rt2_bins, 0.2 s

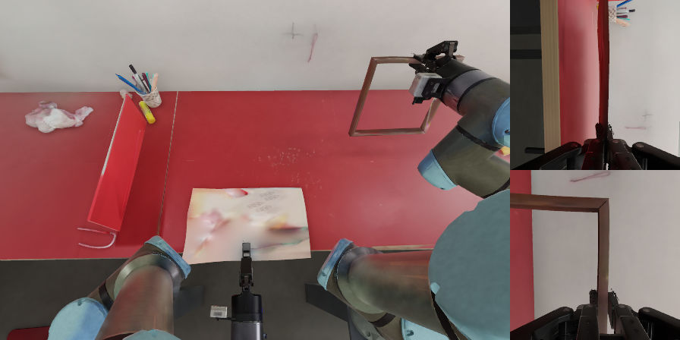R 570 -410 295, 90 0 -43, 43 0 90, 14. L 161 23 45, 100 0 -10, 10 -1 100, 3. Camera 89 8 746, 40 -2 -92, -2 -100 1

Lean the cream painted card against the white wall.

0 128 128 128 128 128 128 254 136 127 132 128 134 128 255
